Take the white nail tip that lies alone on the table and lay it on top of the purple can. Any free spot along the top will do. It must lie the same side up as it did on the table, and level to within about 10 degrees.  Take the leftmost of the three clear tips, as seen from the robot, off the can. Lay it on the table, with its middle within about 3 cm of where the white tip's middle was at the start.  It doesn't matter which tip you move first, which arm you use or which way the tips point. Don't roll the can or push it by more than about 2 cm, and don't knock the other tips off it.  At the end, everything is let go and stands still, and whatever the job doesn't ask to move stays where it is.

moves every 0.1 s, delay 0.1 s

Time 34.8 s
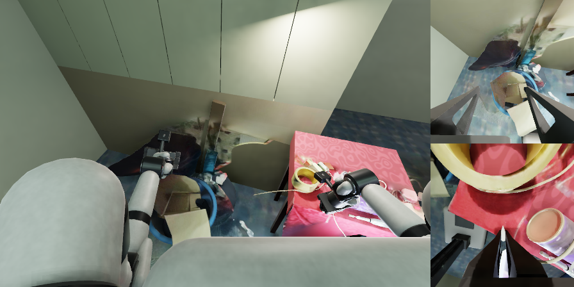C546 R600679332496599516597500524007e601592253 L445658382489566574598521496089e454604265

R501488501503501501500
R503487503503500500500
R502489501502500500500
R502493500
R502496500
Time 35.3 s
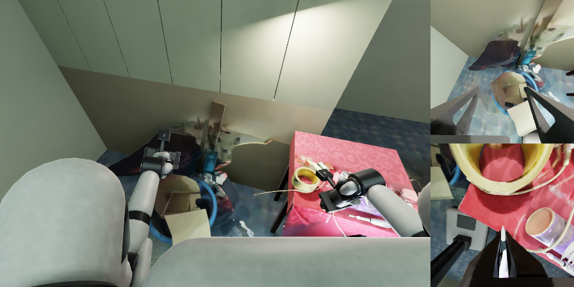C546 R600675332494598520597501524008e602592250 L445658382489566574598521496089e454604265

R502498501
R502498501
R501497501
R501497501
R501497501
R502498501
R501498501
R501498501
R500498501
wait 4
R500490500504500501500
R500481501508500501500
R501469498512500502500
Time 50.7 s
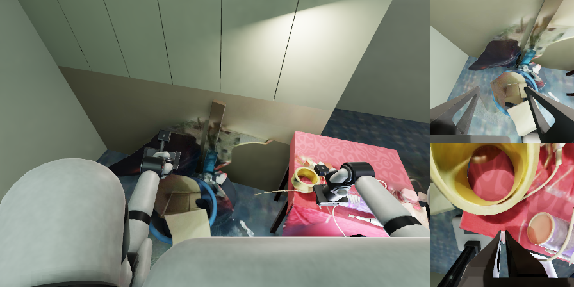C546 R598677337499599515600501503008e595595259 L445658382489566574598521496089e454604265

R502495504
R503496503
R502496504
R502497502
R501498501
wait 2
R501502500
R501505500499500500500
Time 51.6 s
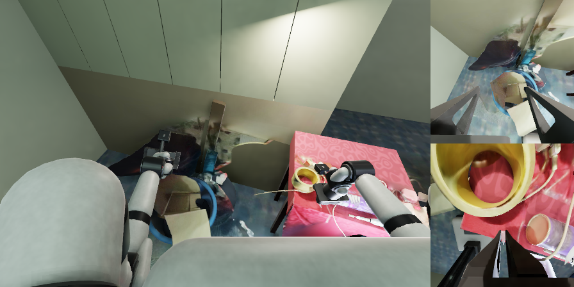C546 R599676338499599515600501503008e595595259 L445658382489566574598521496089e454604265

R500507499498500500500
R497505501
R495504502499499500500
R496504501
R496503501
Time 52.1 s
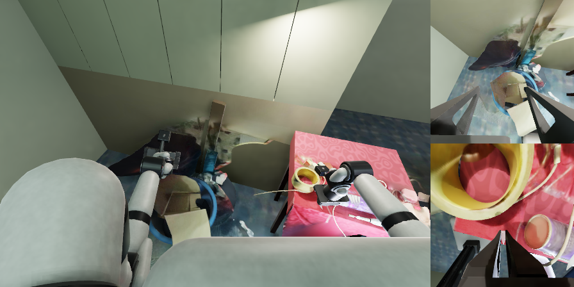C546 R600678337500599513600500503008e595595261 L445658382489566574598521496089e454604265

R497502501
R497503500
R497502501500499501514
R496501501500499501512
R497500501500500500507
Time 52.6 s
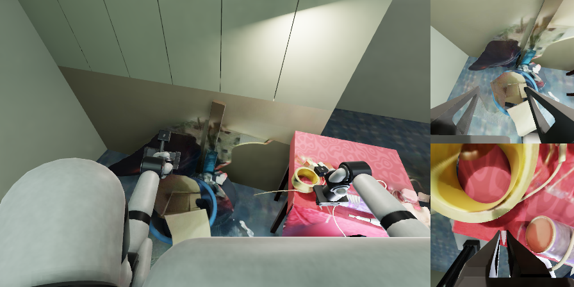C546 R599679338499599513600500503019e594594262 L445658382489566574598521496089e454604265

hold
R498500500
hold
hold
hold
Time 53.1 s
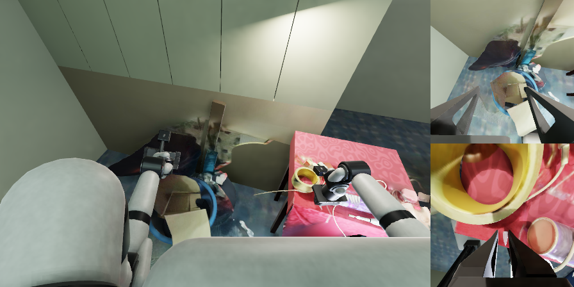C546 R599679338499599513600500503019e594595262 L445658382489566574598521496089e454604265

hold
hold
R499495499503500500500
R499490500505500500500
R499482498508500501500
R503478497509500501500
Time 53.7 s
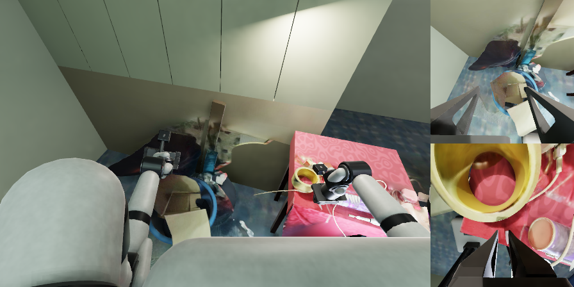C546 R598675339499598519600500503019e595596257 L445658382489566574598521496089e454604265

R502473495512500501500
R500471493514500500500
R499473491514500500525
R497477490513499501525
R498480491512500501515
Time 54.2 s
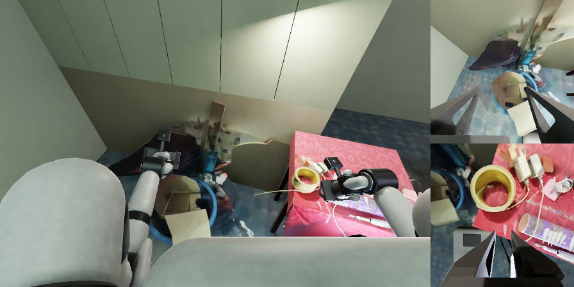C546 R598660338499590543600499503042e596598241 L445658382489566574598521496089e454604265

R497481492511500501500e491505470
R496485493508499501500e491505477
R496487495507499502500
R498493497504500501500
R499497498
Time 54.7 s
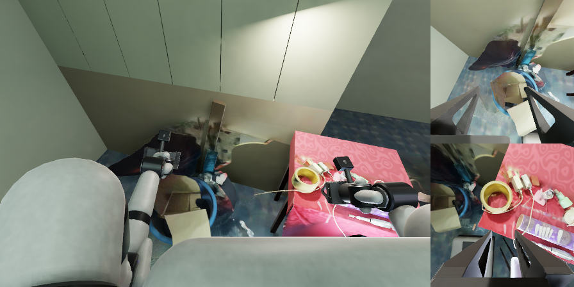C546 R598653336499583555600499503043e594600230 L445658382489566574598521496089e454604265

R498499499
R498498500
R498499500
R499498500
hold
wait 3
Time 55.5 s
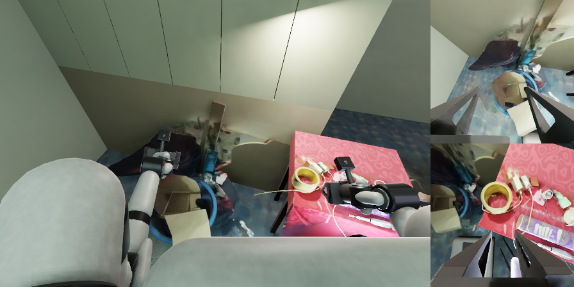C546 R598653336499583556600499503043e594600230 L445658382489566574598521496089e454604265

hold
hold
hold
hold
hold
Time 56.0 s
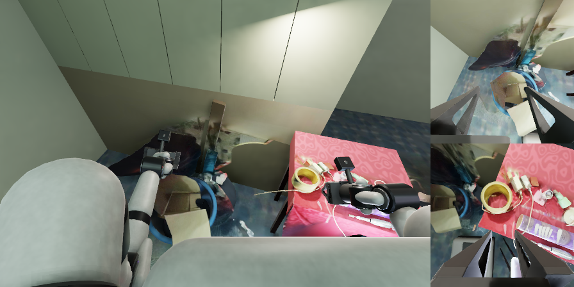C546 R598653336499583556600499503043e594600230 L445658382489566574598521496089e454604265

hold
hold
hold
hold
hold
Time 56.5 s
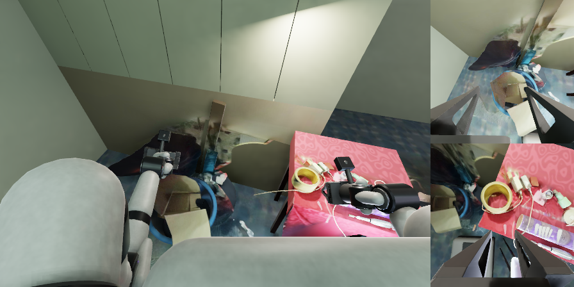C546 R598653336499583556600499503043e594600230 L445658382489566574598521496089e454604265

done
